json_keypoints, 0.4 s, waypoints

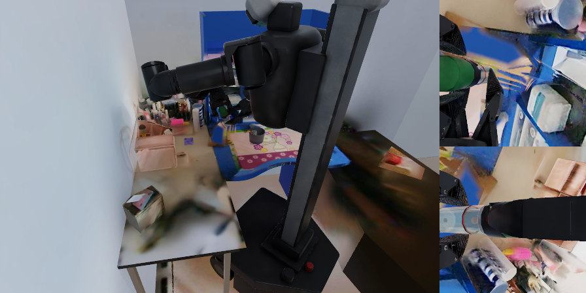R 349 -85 120, 63 51 -58, 77 -43 47, 38. L 332 -46 183, 20 -52 -83, -60 -73 32, 52. Camera -418 845 795, 54 -61 -58, -75 -66 0
{"right": {"points": [273.3, -146.5, 189.8, 326.9, -72.8, 106.5, 371.8, -97.6, 133.6]}, "left": {"points": [308.2, 16.9, 282.1, 310.8, -72.3, 194.3, 354.1, -19.6, 171.5]}}

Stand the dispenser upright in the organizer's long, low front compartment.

{"right": {"points": [273.4, -147.2, 189.0, 341.9, -82.0, 114.4, 357.3, -90.5, 123.7]}, "left": {"points": [310.4, 9.2, 270.2, 325.3, -65.0, 175.7, 343.8, -42.5, 166.0]}}
